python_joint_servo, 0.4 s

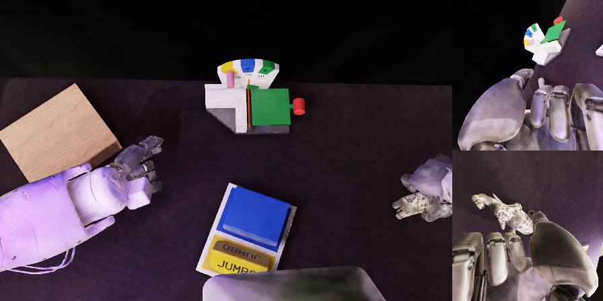R joints 105 -73 -38 99 -119 23 4, 392 -359 57, -16 -26 -95, -96 -17 21, 46, tips -60 -66 200, -56 -121 199, -28 -77 100, -9 -79 93, 10 -87 83. L joints 116 -50 -56 103 66 -19 0, 496 192 149, 62 -74 -24, -16 19 -97, 22, tips -48 80 195, -47 110 195, -23 75 103, -3 77 97, 16 85 87. Camera 172 64 1050, 33 -1 -95, -2 -100 0
right.servo_j([1.835, -1.272, -0.660, 1.719, -2.075, 0.396, 0.076])
right.gripper.move(0.046)
right.move_thumb(-0.060, -0.066, 0.200)
right.move_index(-0.056, -0.121, 0.199)
right.move_middle(-0.028, -0.077, 0.100)
right.move_ring(-0.009, -0.079, 0.093)
right.move_little(0.010, -0.087, 0.083)
left.servo_j([2.019, -0.867, -0.976, 1.792, 1.154, -0.325, 0.008])
left.gripper.move(0.022)
left.move_thumb(-0.048, 0.080, 0.195)
left.move_index(-0.047, 0.110, 0.195)
left.move_middle(-0.023, 0.075, 0.103)
left.move_ring(-0.003, 0.077, 0.097)
left.move_little(0.016, 0.085, 0.087)

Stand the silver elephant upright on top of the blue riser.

right.servo_j([1.887, -1.303, -0.647, 1.764, -2.081, 0.456, 0.098])
right.gripper.move(0.024)
left.gripper.move(0.025)
left.move_thumb(-0.047, 0.081, 0.195)
left.move_index(-0.046, 0.109, 0.195)
